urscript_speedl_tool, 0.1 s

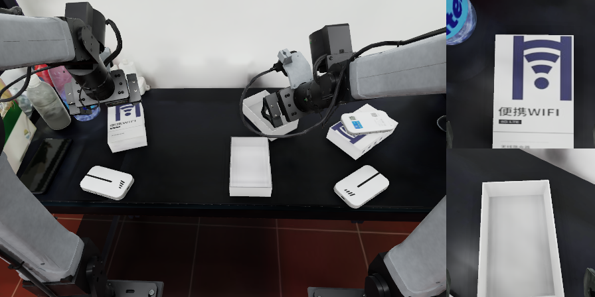R 120 433 493, -34 72 60, 87 1 49, 98. L -275 415 496, -16 88 45, 96 3 29, 97. Camera 519, -3 76 65, 100 4 0

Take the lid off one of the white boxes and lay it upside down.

speedl(in_tool([0.000, 0.000, 0.000, 0.00, 0.00, 0.00]), a=5) # right
rq_move(0) # right
speedl(in_tool([-0.005, 0.007, 0.027, 0.00, 0.02, -0.03]), a=5) # left
rq_move(0) # left
